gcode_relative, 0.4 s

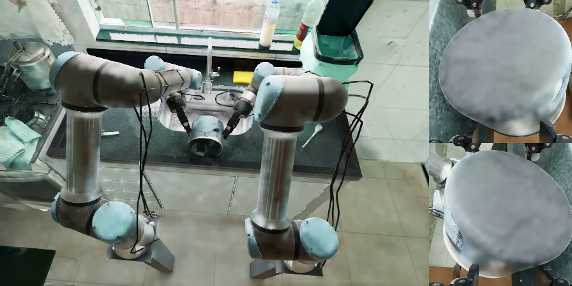R 416 -11 81, -82 49 -30, 35 0 -94, 66. L 414 137 86, -82 -49 -30, -35 0 94, 70. Camera -167 6 968, 52 2 -85, 7 -100 2

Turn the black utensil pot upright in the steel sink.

T1 G91 G1 X-0.2 Y-0.2 Z-2.8
T2 G91 G1 X0.5 Y0.1 Z-2.9 A0.0 B0.0 C0.0 S69.6
